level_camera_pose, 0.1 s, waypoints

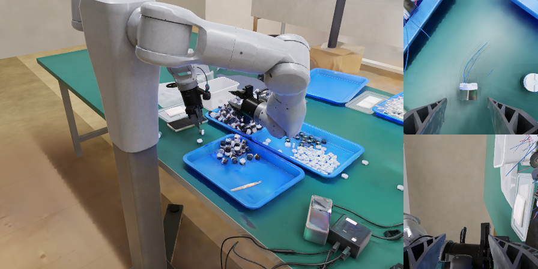R 106 491 1095, -63 0 77, 1 100 0, 38. L -14 608 1101, 25 97 -6, -22 -1 -97, 38. Camera 651, 0 51 86, 100 0 0
R526623524437500577501600500038 L497652525525597494478499403038

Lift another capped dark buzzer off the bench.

R527623524437501577501600499038 L498656525526596494480499402038
